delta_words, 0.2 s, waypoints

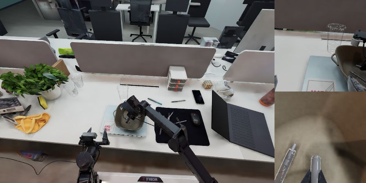R -42 806 469, -32 90 30, 56 -8 83, 10. L -225 694 303, 4 4 100, 100 -7 -4, 86. Camera 859, 0 75 66, 100 -1 0

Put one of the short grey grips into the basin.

R left 1 away 2 tipaway 0 close 10 L right 0
